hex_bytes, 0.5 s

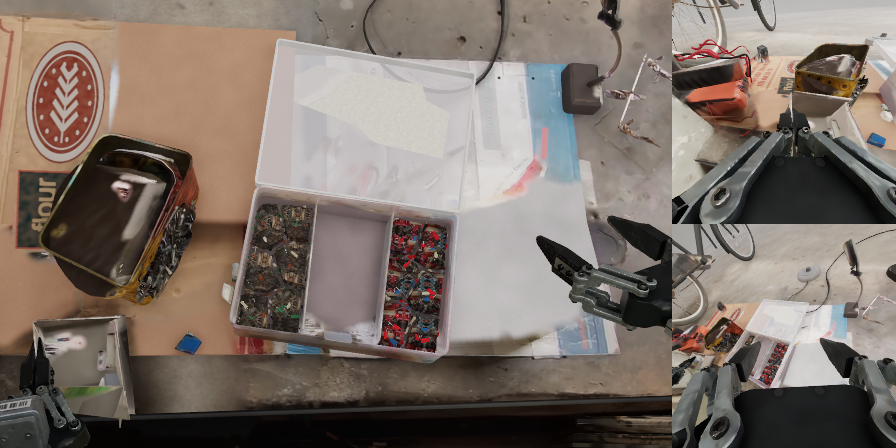R 261 623 215, -42 59 69, 91 26 33, 83. L -237 780 134, -19 39 90, 98 4 19, 2. Camera 849, 7 94 33, 100 -8 0

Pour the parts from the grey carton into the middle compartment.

80080080080080080030B7CD73D8827E480A76CFFF
